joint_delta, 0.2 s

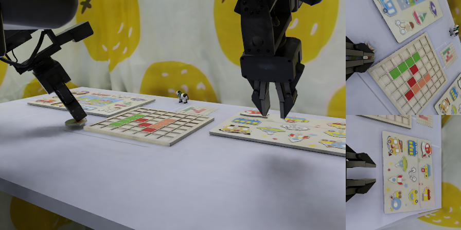R joints 41 -24 -24 -147 -60 72 -29, 240 -306 87, 50 0 -87, 0 -100 0, 25. L joints 31 41 -26 -144 42 60 34, 179 111 33, 43 -25 -87, -50 -86 0, 7. Camera -329 -446 218, 83 50 -25, 52 -85 0

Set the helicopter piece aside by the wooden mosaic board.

R500500500500500500500501 L498503490515488485492493
